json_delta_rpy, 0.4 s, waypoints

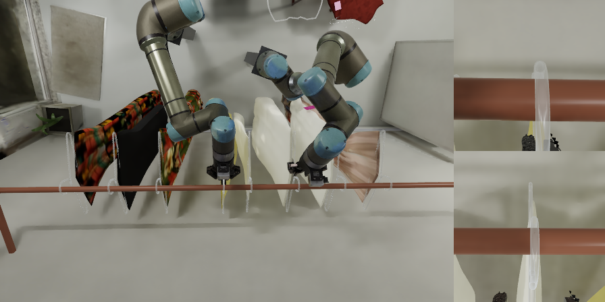R -321 -431 1102, -63 -22 -74, -34 94 0, 38. L -476 -179 1047, -83 -30 -48, -34 94 0, 7. Camera -7 -1 2011, -33 -14 -93, 34 -94 2

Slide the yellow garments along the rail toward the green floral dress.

{"right": {"position": {"x": -0.3, "y": 0.2, "z": -0.1}, "rotation": {"roll": 0.1, "pitch": 0.1, "yaw": 0.0}}, "left": {"position": {"x": -7.5, "y": 25.0, "z": 2.6}, "rotation": {"roll": -0.2, "pitch": 0.3, "yaw": 0.1}, "grip": 0.00}}
